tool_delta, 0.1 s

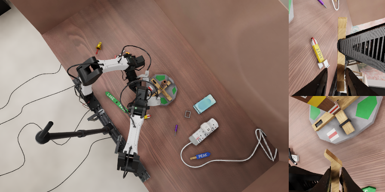R 6 1246 180, 18 90 40, 11 38 -92, 10. L -31 1260 201, 37 34 -87, -16 -90 -41, 25. Camera 1406, 0 99 15, 100 0 0

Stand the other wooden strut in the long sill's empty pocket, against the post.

R500500500500500500490 L501505502499501500499
